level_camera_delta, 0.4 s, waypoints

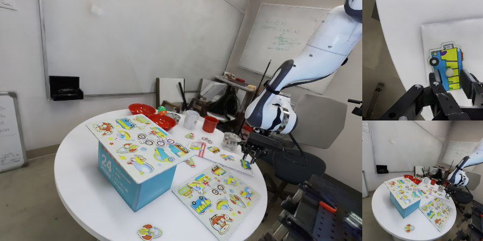R 448 449 689, 2 100 2, -93 1 37, 31. Camera 485, 10 42 90, 97 -24 0

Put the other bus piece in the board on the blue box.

R499510500498500502499
